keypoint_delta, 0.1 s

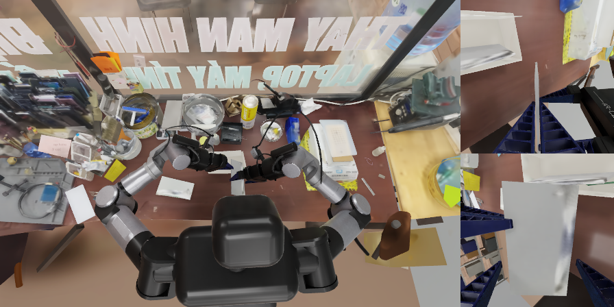R 39 1092 233, -70 71 -4, 71 70 5, 97. L 3 1073 286, 71 70 4, 70 -71 4, 8. Camera 1262, 0 95 31, 100 0 0

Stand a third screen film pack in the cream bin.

R511489501496497500503503500 L500500500495505499506494500
